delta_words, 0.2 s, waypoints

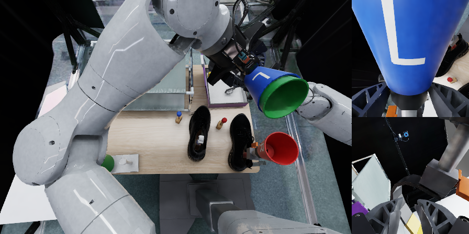R 197 449 306, -94 -12 32, 23 -91 34, 23. L 188 348 231, 71 70 -4, -61 59 -53, 45. Camera 792, 0 95 32, 100 0 0

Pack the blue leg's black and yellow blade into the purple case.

R left 23 down 31 away 1 tipnear 1 cw 5 tipleft 15 open 1 L right 0 tipaway 0 close 45
